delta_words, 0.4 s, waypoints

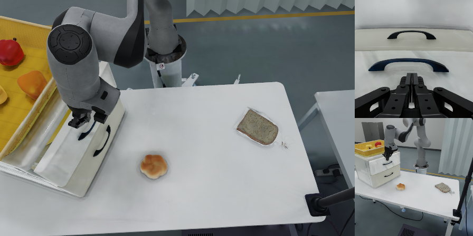R -289 573 341, -30 95 12, -29 2 -96, 1. Camera 862, -3 87 50, 100 3 0

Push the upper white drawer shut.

R left 18 up 5 away 11 tipnear 1 ccw 1 tipleft 1 close 1
